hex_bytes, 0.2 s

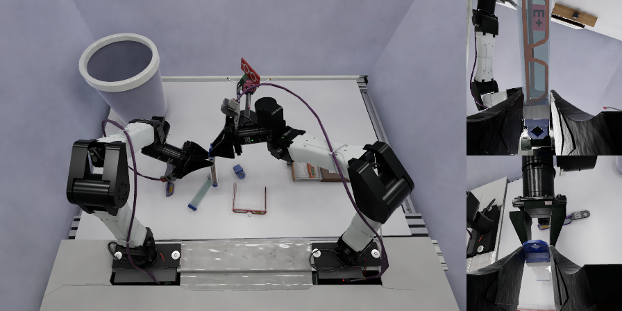R -61 648 387, -98 18 -4, 2 32 95, 28. L -76 698 372, 87 47 -16, 2 30 95, 30. Camera 851, 0 87 49, 100 0 0

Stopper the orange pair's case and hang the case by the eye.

80A7FC7FD7FC81C7D5FFF8018028018067F8803FFF
